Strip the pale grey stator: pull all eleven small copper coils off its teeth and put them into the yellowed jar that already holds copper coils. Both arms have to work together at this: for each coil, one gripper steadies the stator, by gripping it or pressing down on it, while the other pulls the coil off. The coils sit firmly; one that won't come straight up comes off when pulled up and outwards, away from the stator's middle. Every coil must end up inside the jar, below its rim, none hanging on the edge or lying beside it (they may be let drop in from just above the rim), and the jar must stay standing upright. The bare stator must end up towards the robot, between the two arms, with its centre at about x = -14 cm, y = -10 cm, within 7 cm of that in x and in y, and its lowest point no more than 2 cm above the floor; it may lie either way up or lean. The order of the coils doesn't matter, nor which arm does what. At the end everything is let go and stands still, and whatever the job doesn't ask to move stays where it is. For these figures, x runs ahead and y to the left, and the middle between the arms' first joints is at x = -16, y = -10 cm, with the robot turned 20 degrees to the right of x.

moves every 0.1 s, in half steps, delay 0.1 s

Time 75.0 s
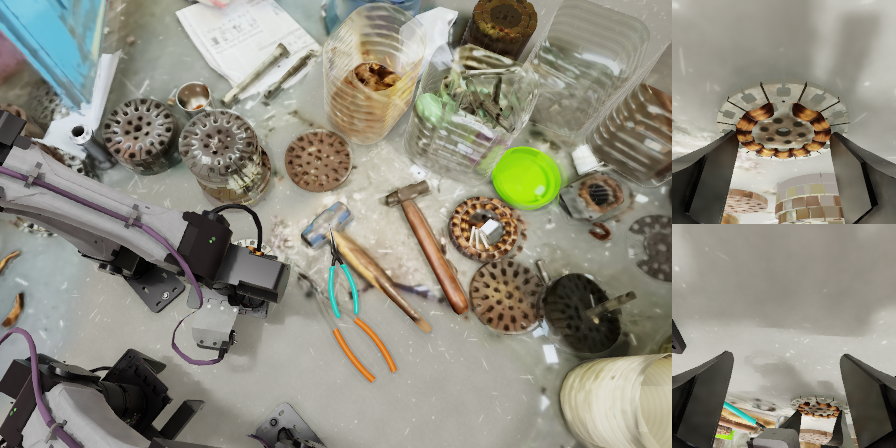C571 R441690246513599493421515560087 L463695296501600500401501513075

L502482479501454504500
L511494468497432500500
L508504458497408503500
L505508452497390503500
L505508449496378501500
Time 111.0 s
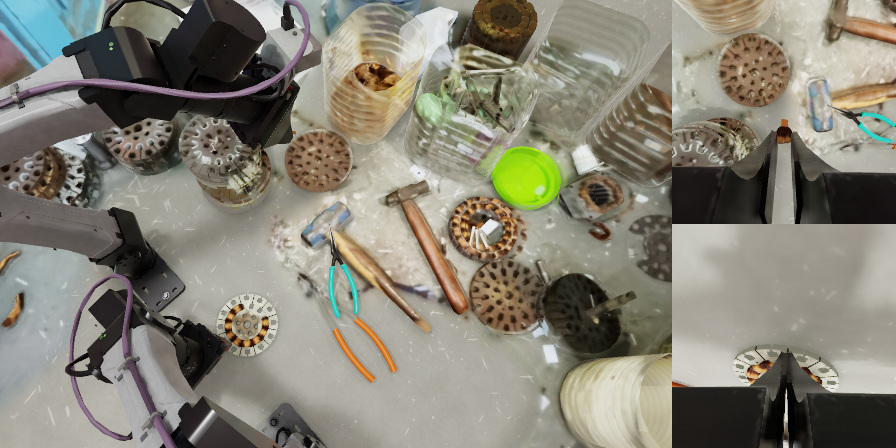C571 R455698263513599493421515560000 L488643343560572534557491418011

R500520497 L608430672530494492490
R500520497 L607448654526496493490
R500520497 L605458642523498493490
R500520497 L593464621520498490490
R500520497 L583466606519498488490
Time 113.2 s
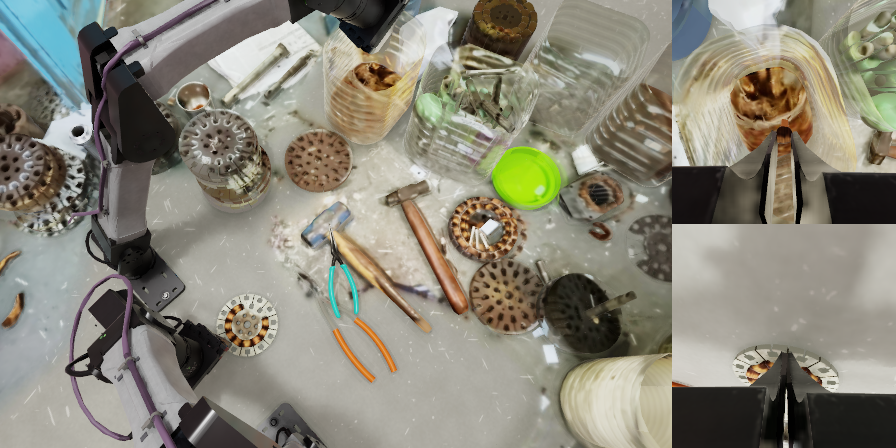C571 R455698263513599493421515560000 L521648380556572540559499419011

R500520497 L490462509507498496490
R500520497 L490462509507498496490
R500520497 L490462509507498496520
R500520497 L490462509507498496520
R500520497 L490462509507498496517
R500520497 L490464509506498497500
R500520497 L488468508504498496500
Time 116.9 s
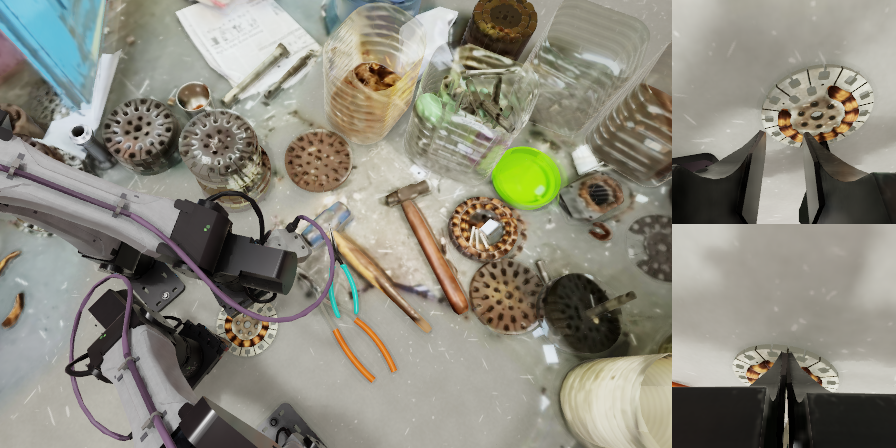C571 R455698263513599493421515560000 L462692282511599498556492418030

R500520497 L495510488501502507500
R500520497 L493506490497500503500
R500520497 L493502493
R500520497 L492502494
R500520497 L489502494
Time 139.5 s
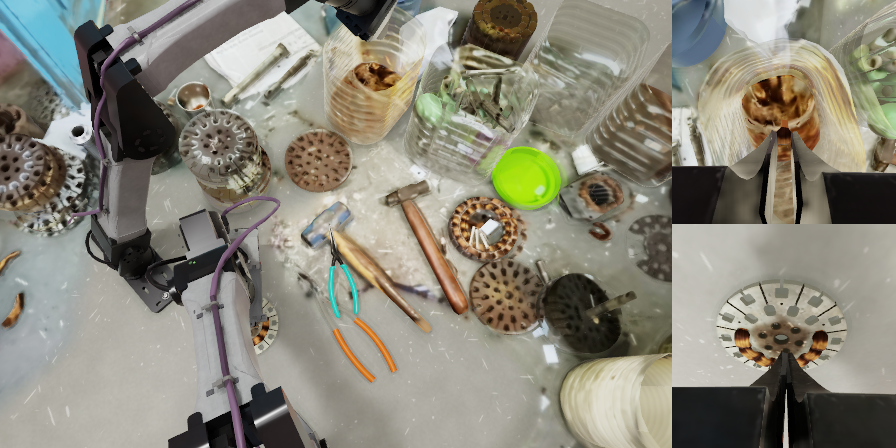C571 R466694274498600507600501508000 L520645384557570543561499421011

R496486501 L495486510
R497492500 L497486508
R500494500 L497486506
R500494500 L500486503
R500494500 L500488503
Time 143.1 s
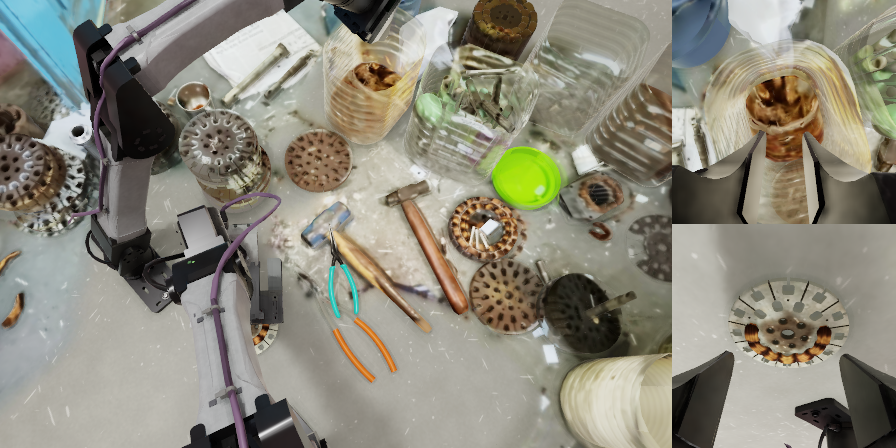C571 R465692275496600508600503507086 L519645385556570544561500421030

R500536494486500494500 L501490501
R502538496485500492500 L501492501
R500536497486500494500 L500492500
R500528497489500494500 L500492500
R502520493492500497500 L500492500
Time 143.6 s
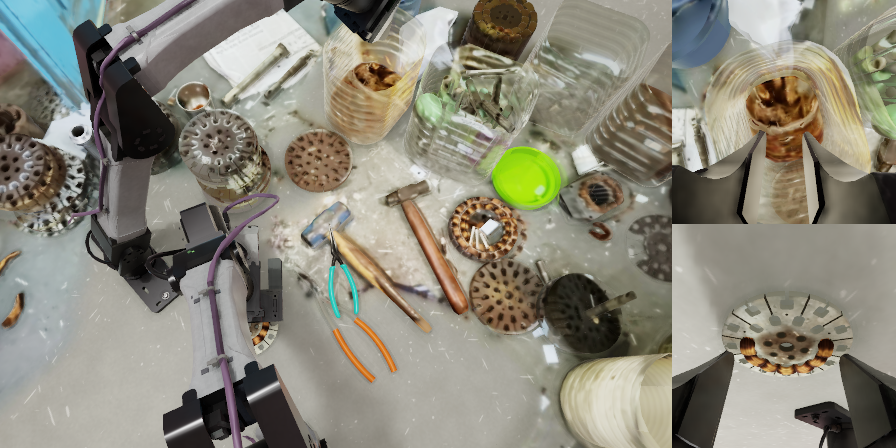C571 R465696274499600501600501506086 L519644385557570544561500421030

R502516496494500497500 L500492500
R500514494494500497500 L500492500
R500514494494498497500 L500492500
R500514494494500497500 L500492500
R500514494494500497500 L500494500
R500514494494500497500 L500494500
R500514494494500497500 L500494500
R502514496494500497500
R502512496
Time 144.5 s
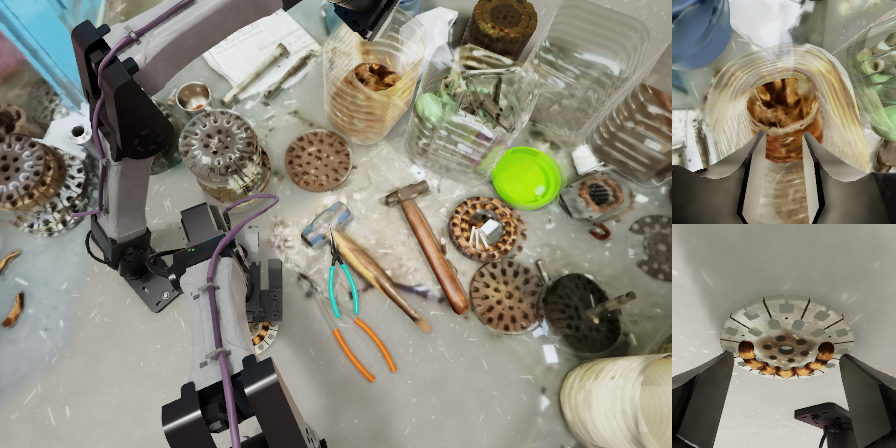C571 R465697274500600499600500507086 L519643385557569545562500421030

R501508499
R501504499
R501504499
R501504499
R500506497
R500504497
R500504497
R501504499
R501504499
R501504499
R501504499
R502498496499500499495
R503490494497500500495
R500492497500500500495
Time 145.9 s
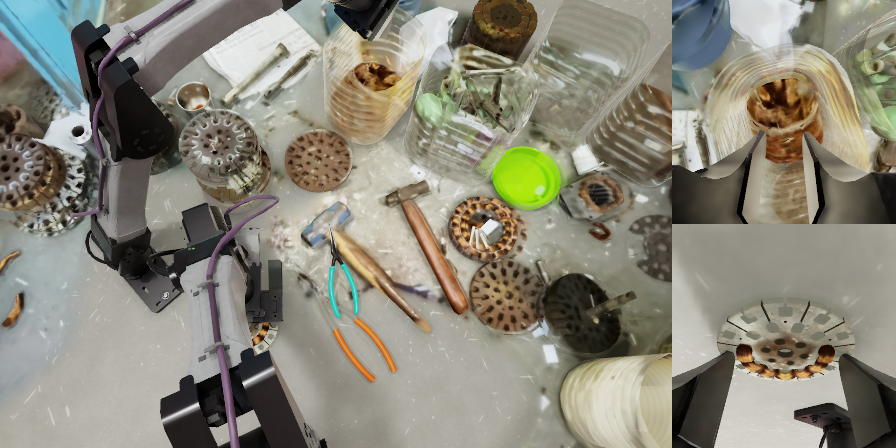C571 R465697274500600498600500507082 L519643386557569545562500421030

R500498500500500500495
R499500501501500501495
R500500500501500501495
R500500500500500500495
R500500500500500500495
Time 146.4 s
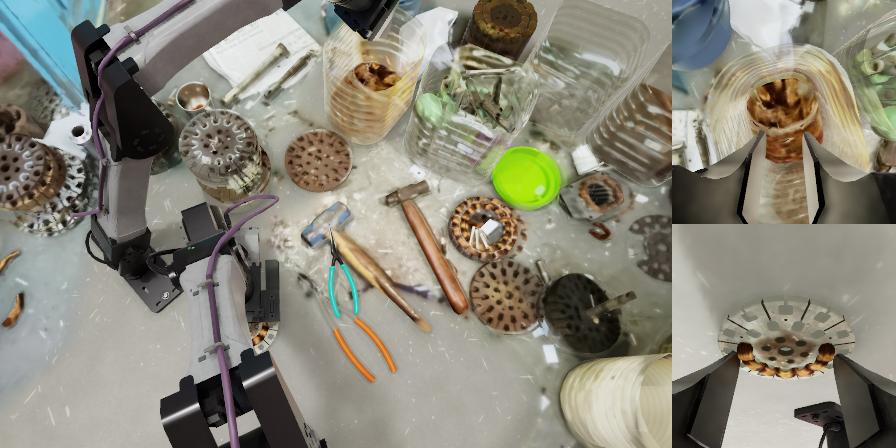C571 R465697274500600498600500507075 L519643386557569545562500421030

R500500500500500500495
R500500500500500500495
R500500500500500500507
hold
hold
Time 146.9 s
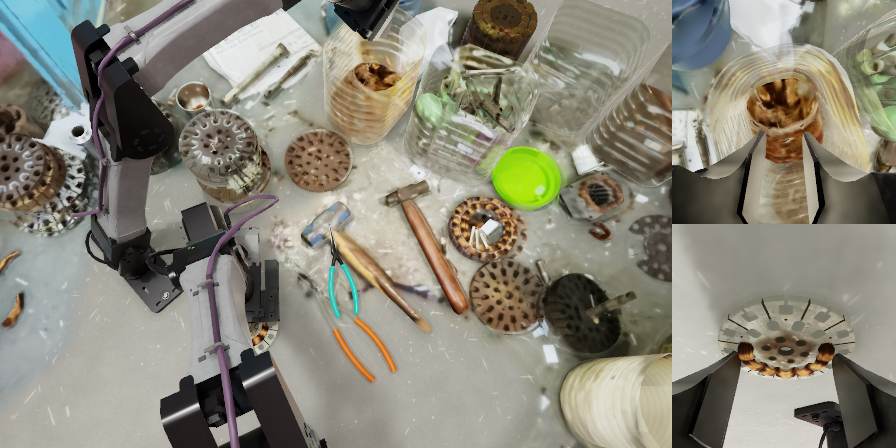C571 R465697274500600498600500507074 L519643386557569545562500421030

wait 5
R499486499
R500472497
R500462497500488500500
R500454497500476500500
R502468493499448499500
R502482487496426496500
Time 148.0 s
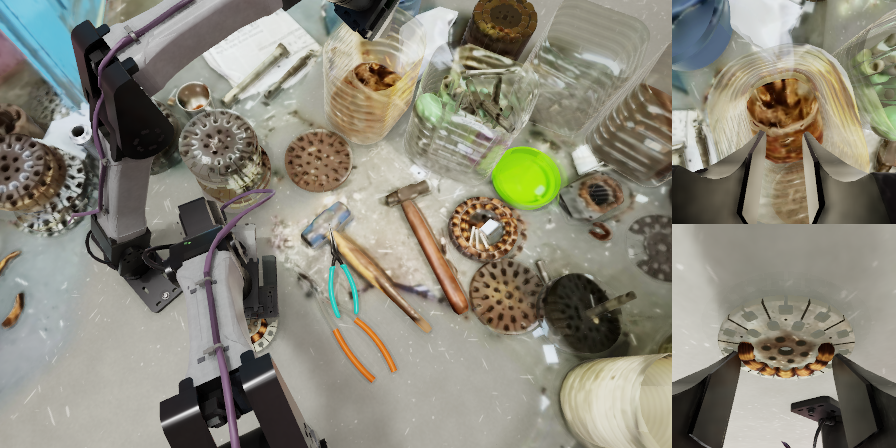C571 R465694275500600498599500515074 L519643386557569545562500421030

R501490483496400496500
R502494482497384497500
R500494492501374499500
R497496500506370500500
R497496503507366502500
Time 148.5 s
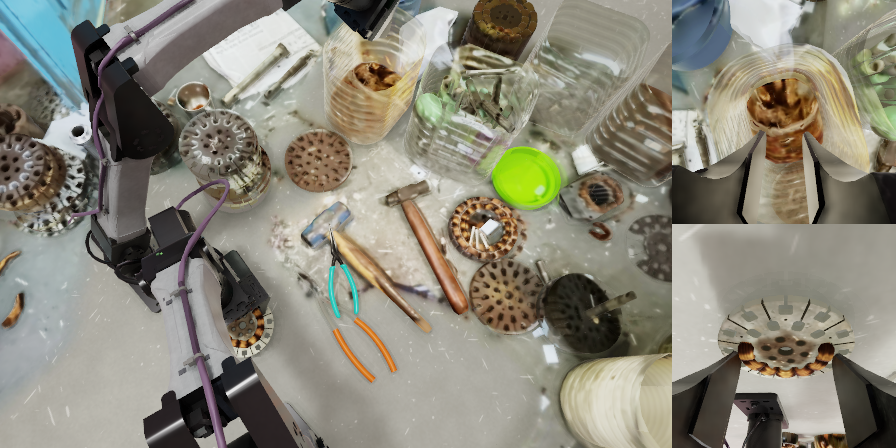C571 R462694273501600497568502573074 L519643386557569545562500421030

R495496507510364502500
R495492507510364502500
R495488507511364503500
R497488506511370503500
R498488504510376502500
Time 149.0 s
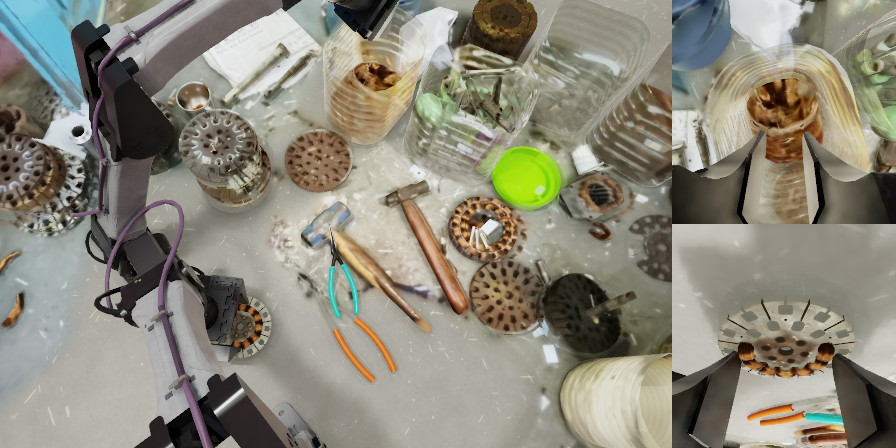C571 R461695272501600498494503600074 L519643386557569545562500421030

R497490506510392502500
R495494507510404502500
R498510504507432499500
R500526503504454499500
R501526504504474499500
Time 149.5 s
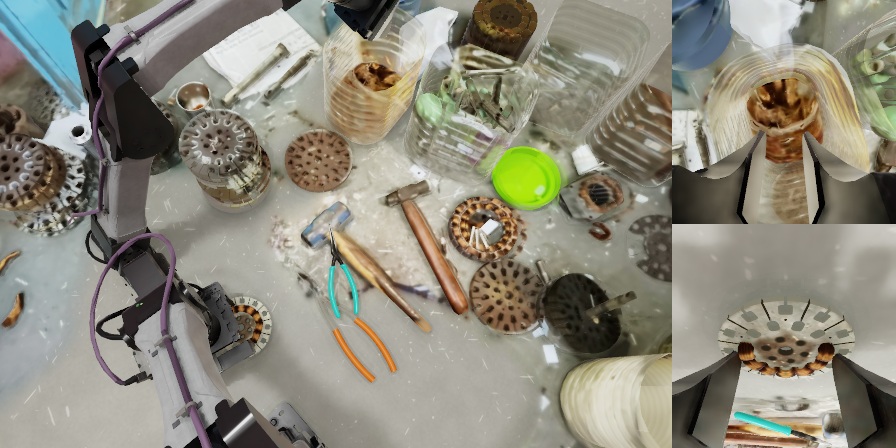C571 R460696271501600497445503583074 L519643386557569545562500421030

R500524506507486499500
R500512503506492500500
R499504501504494502500
R499504501503494500500
R500504503504494502500
R500504503504494502500
R500504503503494500500
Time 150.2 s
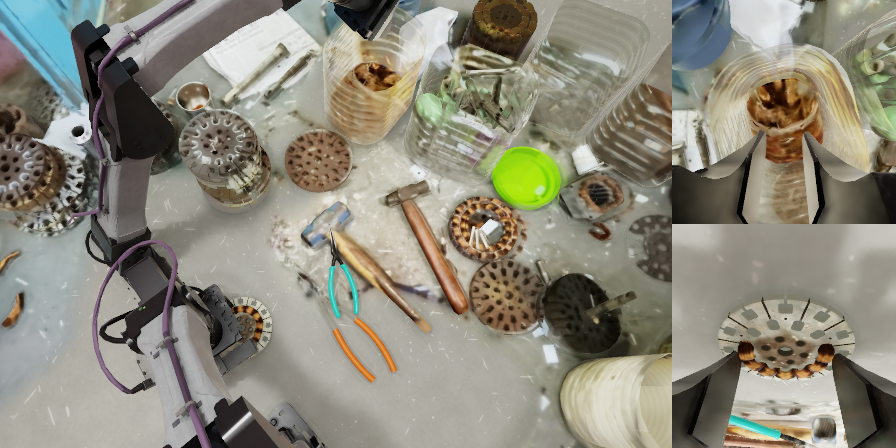C571 R460697271501600498442503581074 L519643386557569545562500421030

R500504503503496500500
R500504503
R500504503
R500504503
R500504503
R500504503
R501504501
R501504501
R500504500
R500504500504498502514 L489498491497500500500
R500504500504498502513 L477496480496500501500
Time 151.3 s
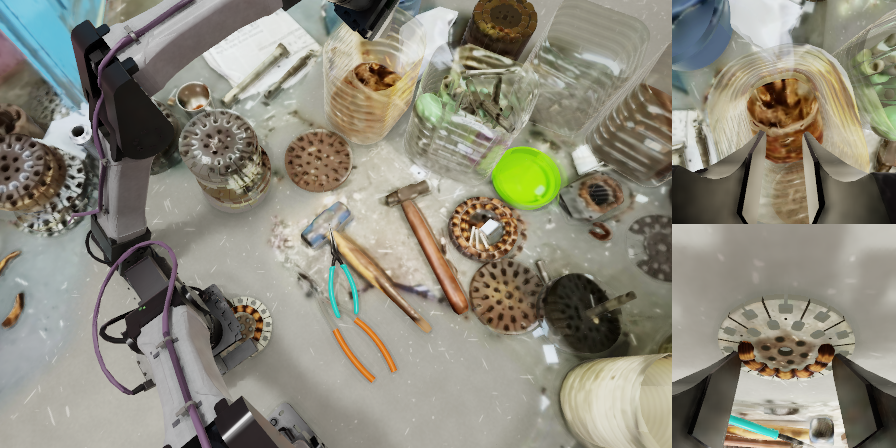C571 R461697271502600498440503580078 L519643385557569545562500421030

R499504501503498500509 L463494466494498503500
L451500455491498505500
R501488499 L437510436487496506500
R505472493499502499500 L425516420483494508500
R506464492 L410520395476490503500
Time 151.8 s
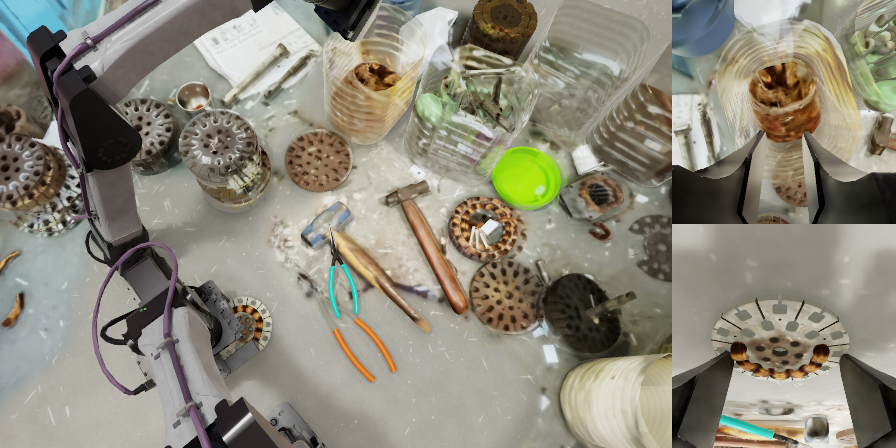C571 R460697272501600499439501579086 L509638377557569545562499422030

R507458493 L404514379473486497500
R493468493509504498500 L401522349467482490500
R481482491517504498500 L405526330462480485500
R475492482519504494500 L413544315456480481500
R480500481517508490500 L420556313450478478500
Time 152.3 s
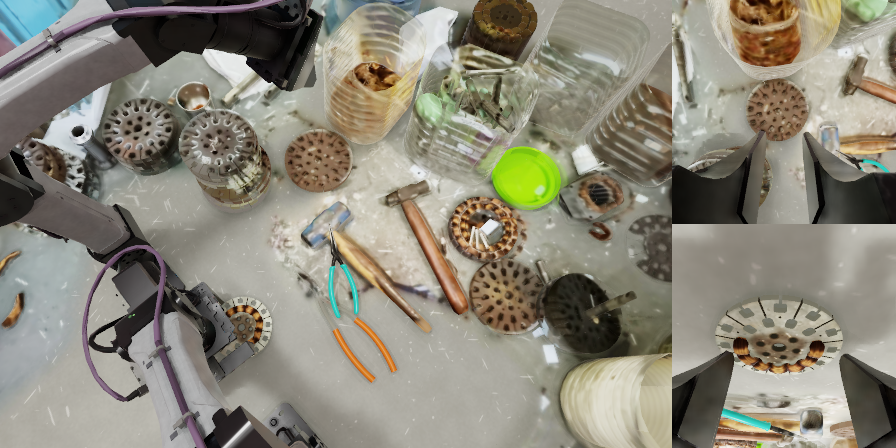C571 R456695270502600503436499577086 L487635348560570540568482429030

R484498482519510488500 L430574313443482482500
R484498485520512487500 L438584313439486483500
R478494488522512488500 L448598315438496494500
R474492492524514491500 L451610315438506503500
R492488494516514491500 L458626322443514527500
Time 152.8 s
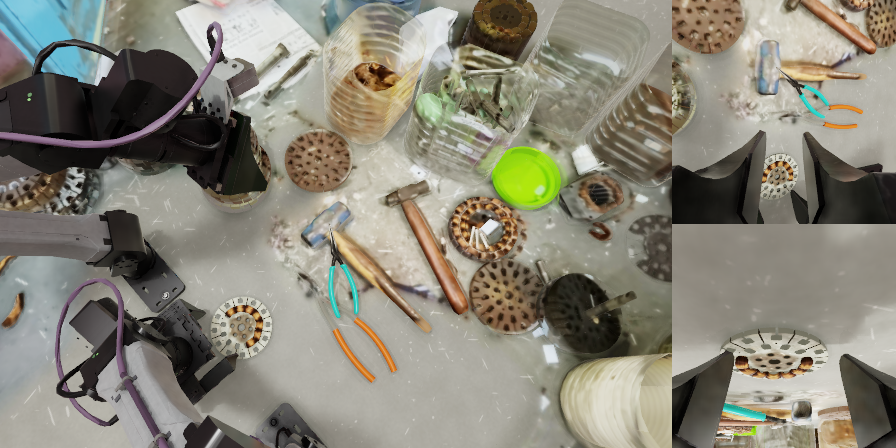C571 R451695266508599513434496575086 L473646309570569517562452438030

R509484495507516493500 L462642330450520546500
R516484499503514494500 L466642344467526562500
R514486501503512494500 L469646358485532573500
R511486501503510494500 L473636384501530575500
R511486501503510494500 L472632407512528570500
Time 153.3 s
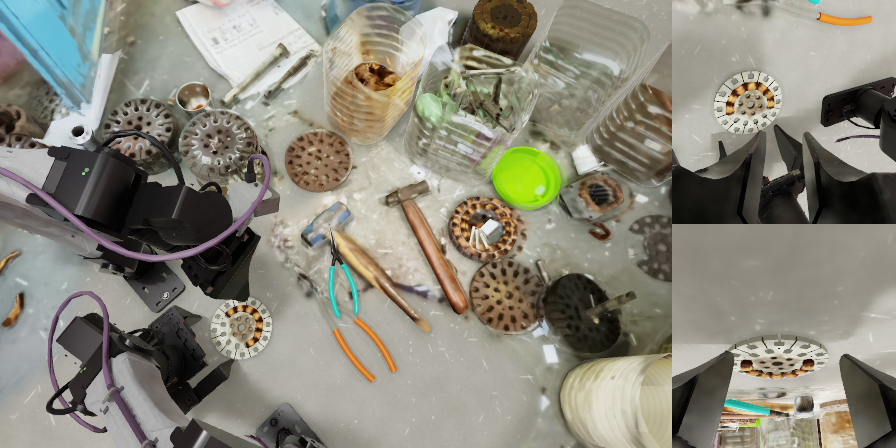C571 R450695265510598515436495576086 L467669277543589488560462430030

R513486502502510496500 L475616434517522560500
R513486502502510496500 L483596448517518552500
R511486501502508496500 L488582465516512542500
R510486499502508496500 L486576475515508538500
R510486499502508496500 L481560485513504529500
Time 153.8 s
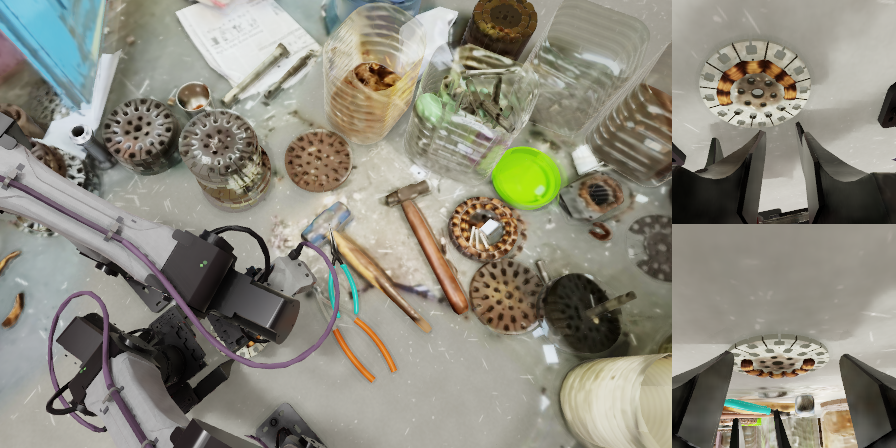C571 R450695265510598516436494577086 L465687267511599495558489419030

R511486501502508496500 L483546491510502523500
R511486501502508496500 L495532491504502510500
R511486501502508496500 L505526490500500503500
R511486501502508496500 L502522493
R511486501502508496500 L493522495
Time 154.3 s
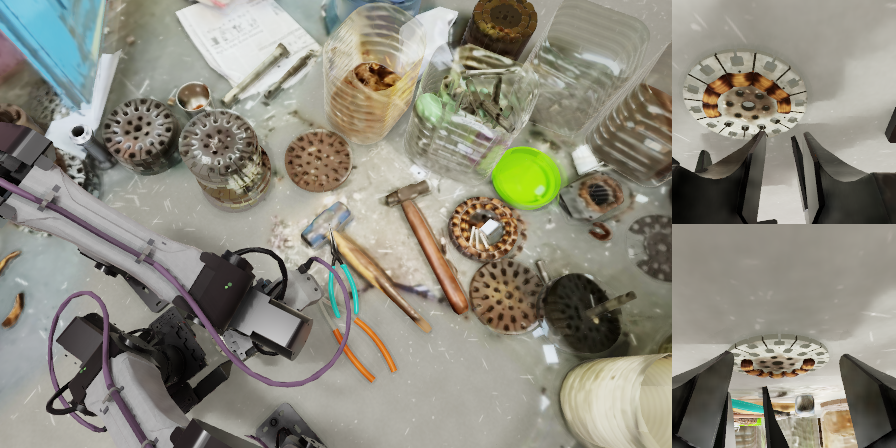C571 R450695265510598515436495577086 L467690265510599495557491418030

R508486500502508496500 L486524499502500509500
R507488502503506497500 L483524502504500510500
R507488502503506497500 L483524502504500510500
R507490502503506497500 L480524502505500512500
R507490502501506499500 L479524503505500512500
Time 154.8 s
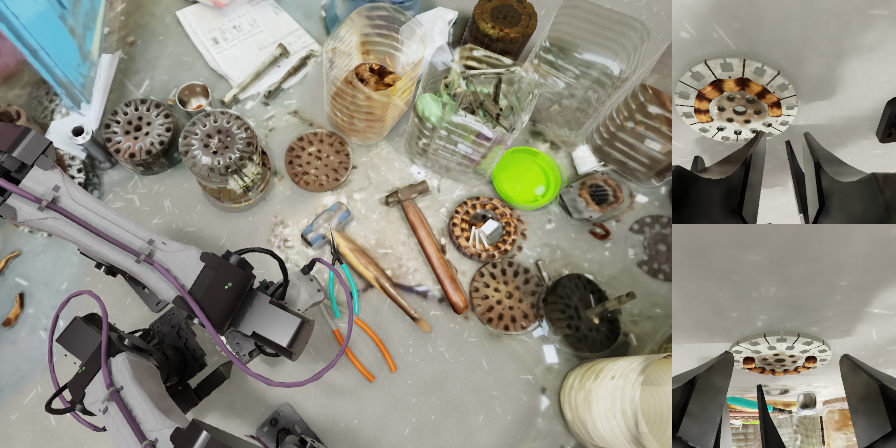C571 R451695265511598515437495577086 L468690265511599495557489418030

R507490502501506499500 L479524503505500512500
R507490502501506499500 L479524503505500512500
R506490500 L479524503505500512500
R506490500 L479524503505500512500
R504490502 L479524503505500512500
R501492501 L480520505505500512500
R501494501 L484516506502500509500
R501494501 L486512505503500506500
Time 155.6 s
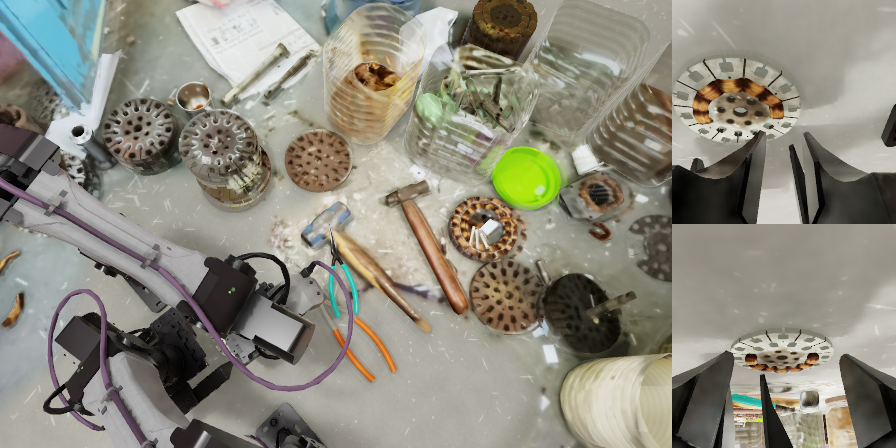C571 R451694265512598515438495578086 L467692265509600496557491418030

R501496501 L486510505503500506500
R501496501 L487510506503500506500
R500496503 L488510505503500506500
R500496503 L488510505503500506500
R500496503 L488510505503500506500
R500496503 L488510505503500506500
R500496503 L488510505503500506500
R499496501 L488508505
R500496500 L490506504
L491502502
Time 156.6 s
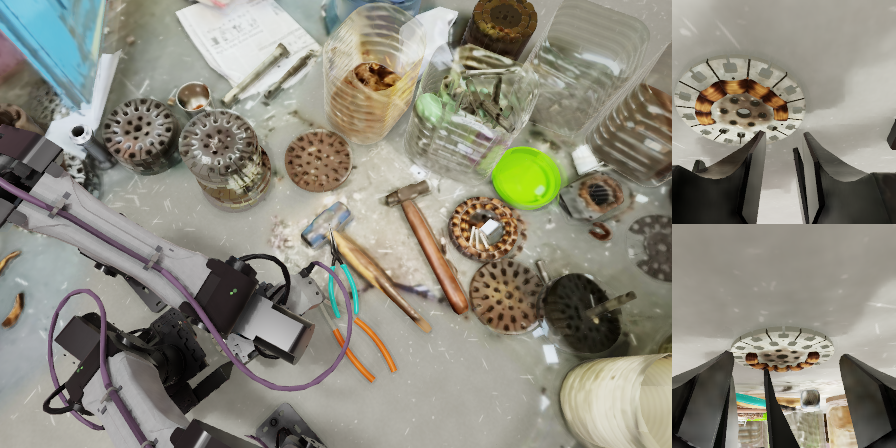C571 R451694265512598516438495579086 L466693265507600496557493418030

L494502503
L494502503
L494502503
L494502503
L494502503
L494502503
L494502503
L496500501
hold
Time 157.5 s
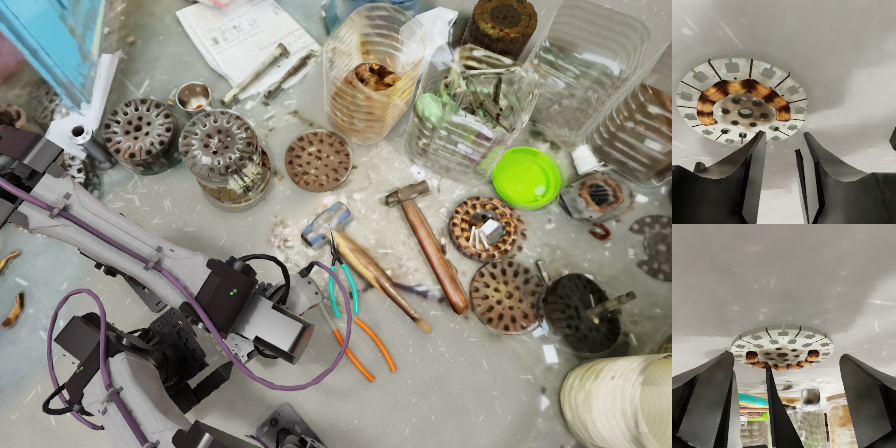C571 R451694265512598516438495579086 L466693265507600497557493418030

hold
hold
R500500500500500500460
R500500500500500500460
R500500500500500500460
R500500500500500500460
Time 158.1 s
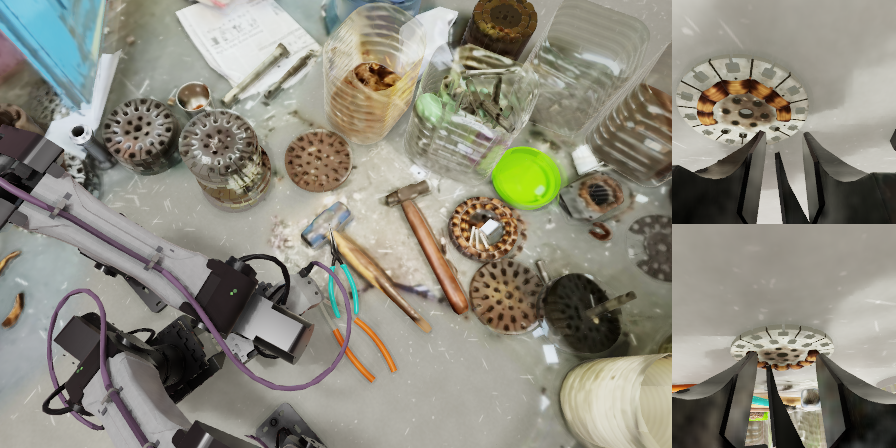C571 R451694265512598516438495579041 L466693265507600497557493418030

R500500500500500500460
R500500500500500500478
hold
hold
hold
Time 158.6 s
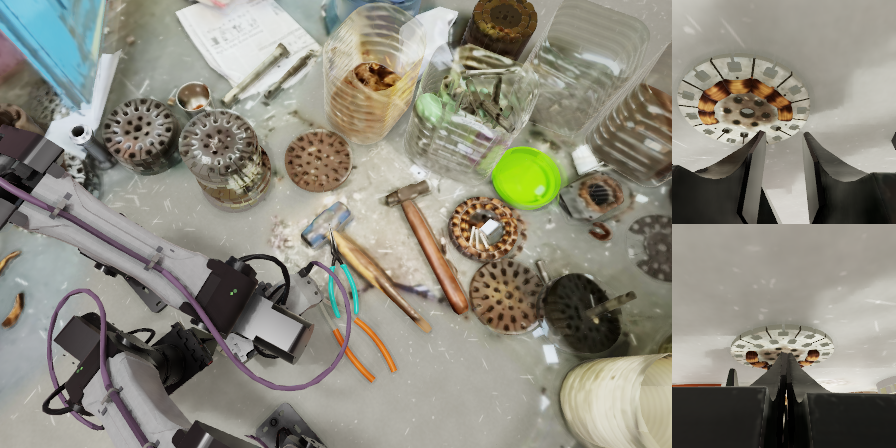C571 R451694265512598516438495579000 L465693265506600497557494418030

hold
R504504502500502497500
R510510502497504494500
R513512505497504494500 L504504499
R514514506495506494500 L510508499501498501500
R511518506495504491500 L510510499
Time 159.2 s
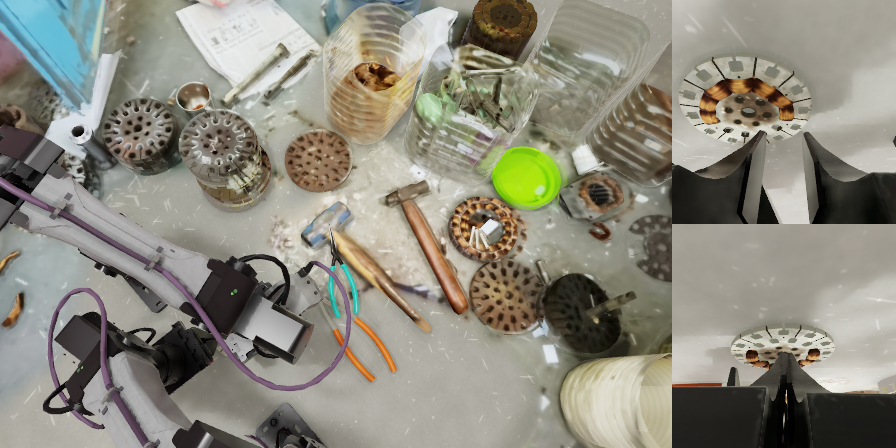C571 R452693265513598516440495580000 L465694266505600497557495418030

R506522503493502490500 L513510499500498503500
R503528500492500488500 L516508499501498501500
R503530500492500488500 L516512499501498504500
R506530497493500490500 L513514499501498504500
R506530497495500494500 L511516501501498504500
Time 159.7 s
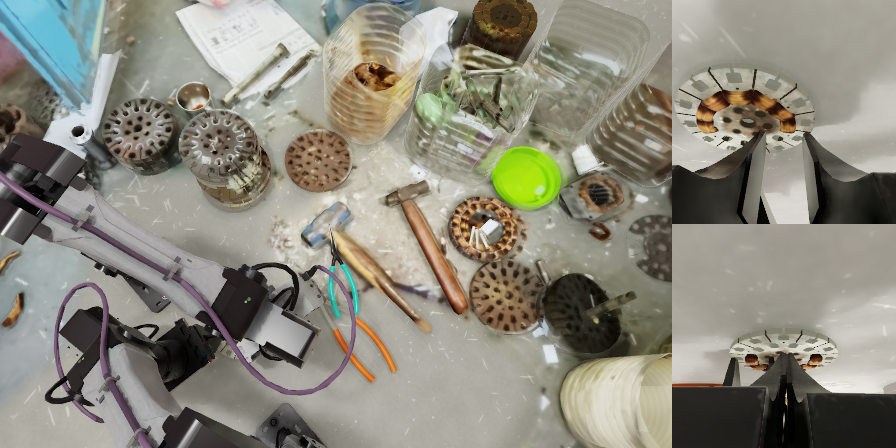C571 R453696266517598513440499580000 L465697266499600500557500418030

R504530499 L510508499
R504536499 L507508499
R504536499 L508508500
R506534497496500496500 L508508500
R507530496496500496500 L508508500
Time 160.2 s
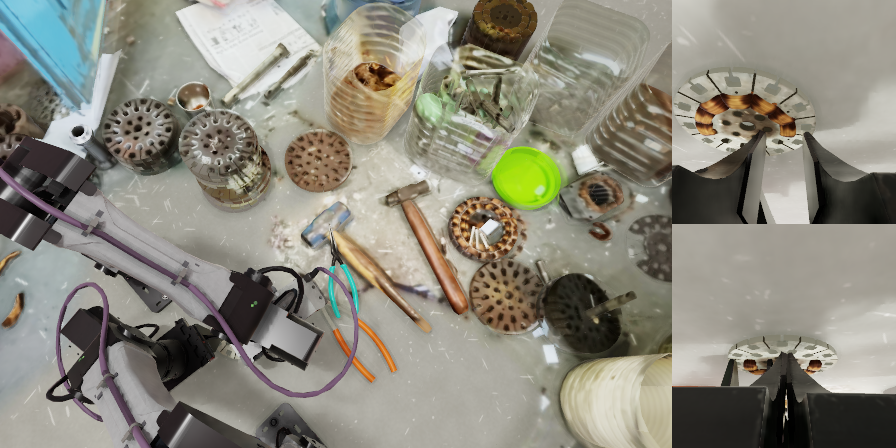C571 R452697266516598514440499580000 L465697265498600501557502418030

R509528495496500496500 L508508500
R509528495496500496500 L508508500
R509528495495500494500 L508508500
R509528495495500494500 L507508499
R510528493495500494500 L507508499
R509528495496500496500 L507508499
R509528495496500496500 L507508502
R509528495496500496500 L506508500
R509528495496500496500 L508508500
R510528493496500496500 L507508502
R509522495496500496500 L507508499
R507520496 L507508499
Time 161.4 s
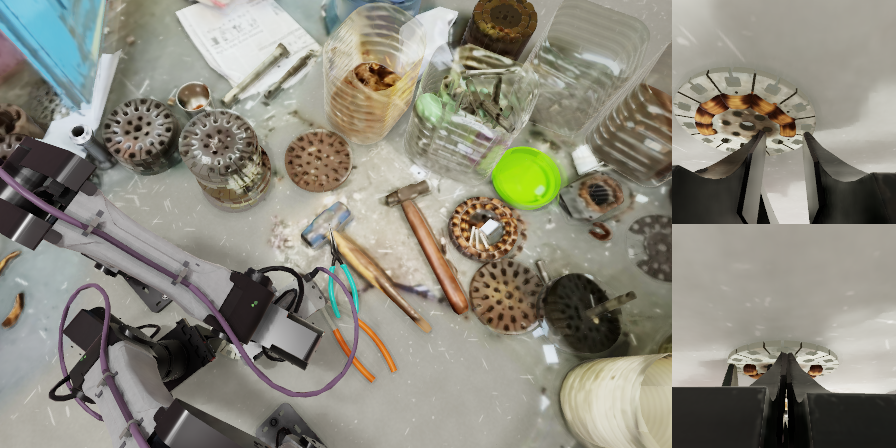C571 R452698266517598513440499580000 L465697265498600500558501418030

R507520496 L507508499
R507520496 L507508499
R507520496 L507508499
R507520496 L507508499
R507520496 L507508499
R507520496 L506508500
R507520496 L507508499
R507520496 L506508500
R507520496 L506508500
R507520496 L507508499500500497470
R507520496 L507508499500500497470
R507520496 L501506507503500500485
R507520496 L501506507503500500490
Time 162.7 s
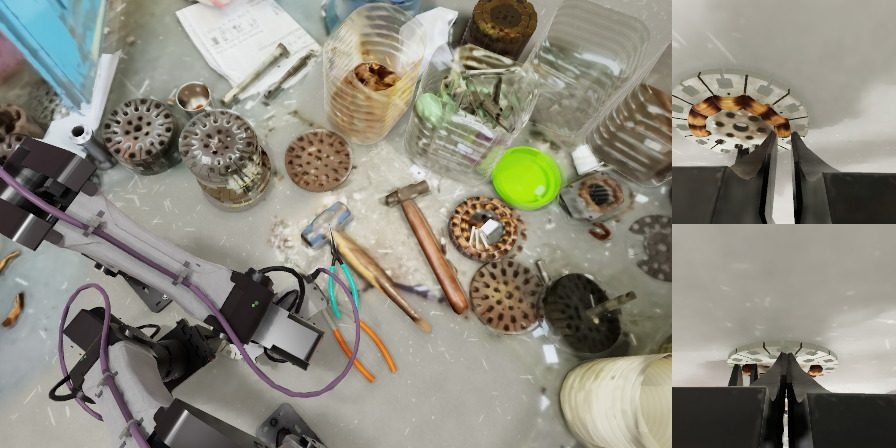C571 R452698266517598513440499580000 L466697265499600499558500418011

R507520496 L501508507503500500490
R507520496 L501506507503500500490
R507520496 L501500507
R507520496 L501494504
R507520496 L503486503
R507520496 L506476500
R507520496 L514448498498500489490
R507520496 L523422495491498476490
R506520495 L518398505485496462490
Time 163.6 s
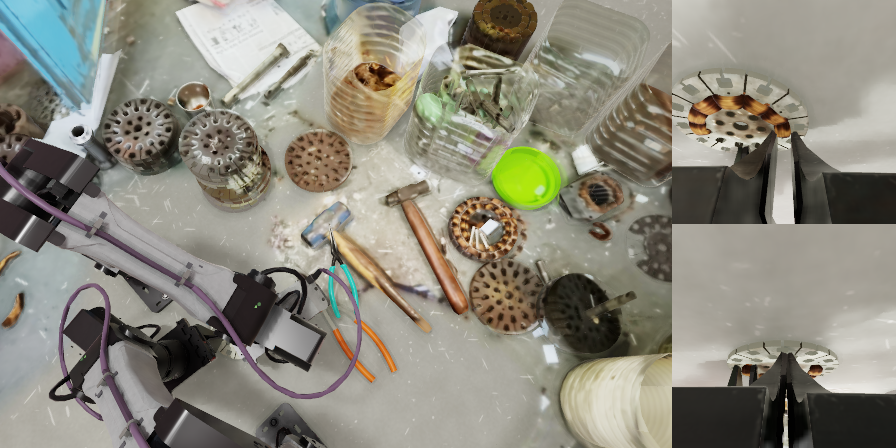C571 R452698266517598514440499580000 L466696264499600499558500418011

R506520495 L512378516481496452490
R506520495 L512364546480490442490
R506518495 L509366575482484438490
R506518495 L519352613492480429490
R506518495 L530338635501480418490
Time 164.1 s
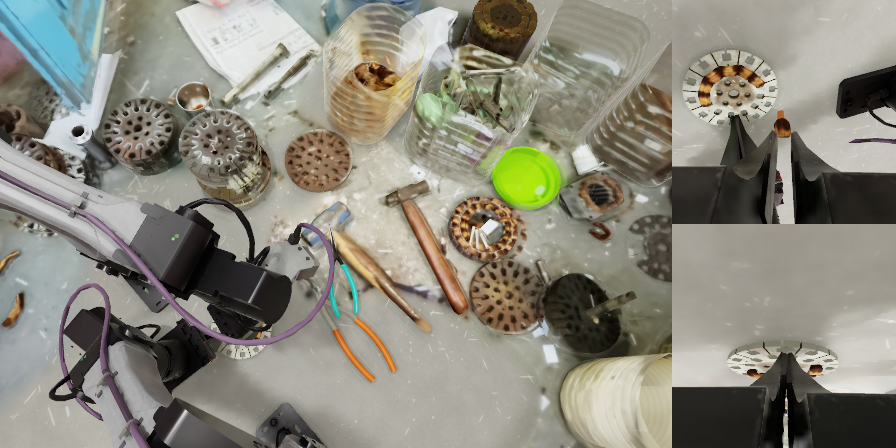C571 R452698266517598514440499580000 L472669272539591486559464427011

R506518495 L533350659521480425490
R506518495 L536362673537480434490
R506518495 L548384681552484456490
R506520495 L557398688559488470490
R506518495 L566406694564496485490
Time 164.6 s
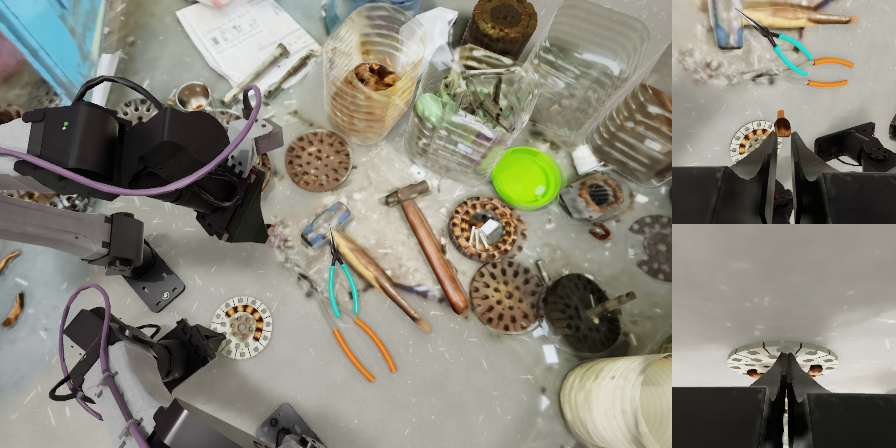C571 R452698266517598514440499580000 L479648307567574512560456433011

R506518495 L572408702567502490490
R506518495 L579414703567508496490
R506520495 L582414704565512500490
R506518495 L591422701561516502490
R506518495 L596434701557516503490
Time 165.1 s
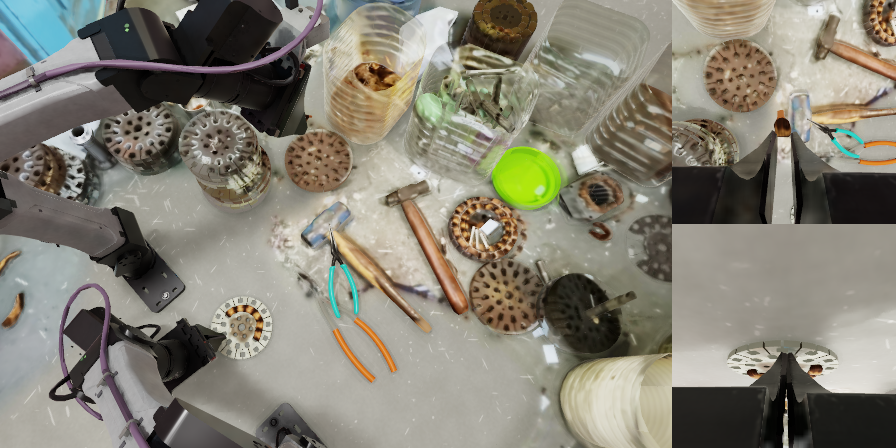C571 R452698266517598514440499580000 L493640346560573534564482425011

R506518495 L600452690548512499490
R506518495 L603460676541510498490
R506520495 L599464648533506492490
R506518495 L594466628529502487490
R506518495 L576466599525502486490
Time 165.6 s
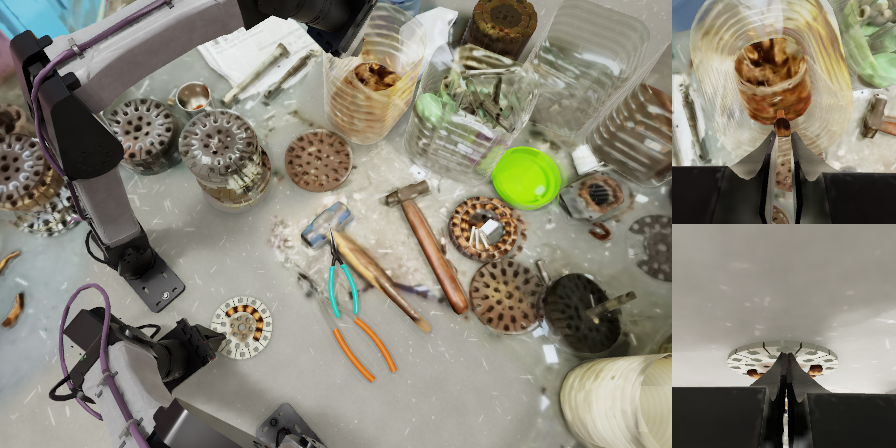C571 R452698266517598514440499580000 L513643377557571542562497421011

R506518495 L567464583521500484490
R506518495 L548462562521500484490
R506518495 L537460550519500485490
R506518495 L505472520510500496490
R506518495 L483480502503500503490
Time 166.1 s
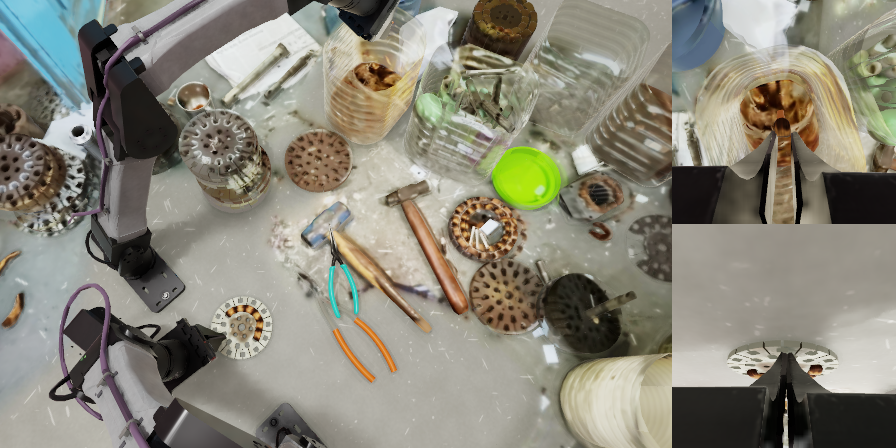C571 R452698266517598514440499580000 L522646386558569544561498421011

R506518495 L479480498
R506518495 L482478501
R506520495 L490470507506500497490
R506518495 L492466510509500495490
R506518495 L495464510509500495490
